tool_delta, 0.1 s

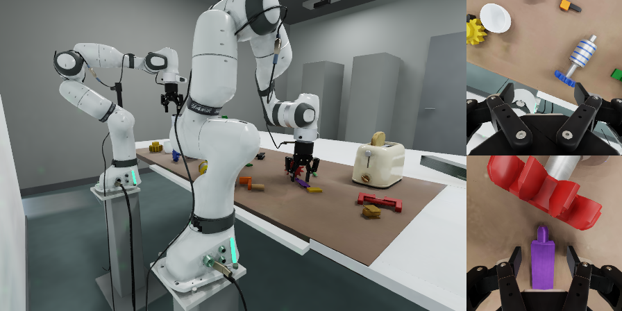R 280 314 952, -5 100 -1, 99 5 15, 62. L -356 56 1420, -1 100 0, 90 0 -44, 83. Camera 327, 0 22 98, 100 0 0

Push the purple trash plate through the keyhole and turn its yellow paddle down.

R499498499501500500499 L500500500500500500501
